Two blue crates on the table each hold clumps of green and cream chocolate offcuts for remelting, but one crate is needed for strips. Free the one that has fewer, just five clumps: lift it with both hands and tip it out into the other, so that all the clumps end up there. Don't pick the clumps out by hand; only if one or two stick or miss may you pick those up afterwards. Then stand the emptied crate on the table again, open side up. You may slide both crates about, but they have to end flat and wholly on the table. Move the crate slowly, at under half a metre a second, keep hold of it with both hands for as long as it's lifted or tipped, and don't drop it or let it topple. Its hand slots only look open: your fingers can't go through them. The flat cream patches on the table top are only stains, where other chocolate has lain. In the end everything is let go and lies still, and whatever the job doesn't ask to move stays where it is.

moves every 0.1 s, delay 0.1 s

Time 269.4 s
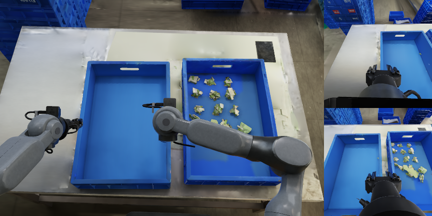C564 R509768367499592540600500502049e592694304 L412765365500585552600498502049e384661254

hold
hold
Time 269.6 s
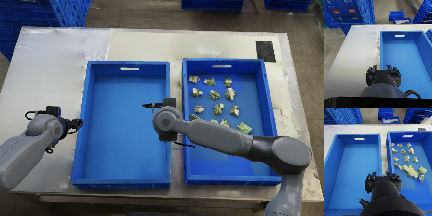C564 R509768367499592540600500502049e592694304 L412765365500585552600498502049e384661254

done
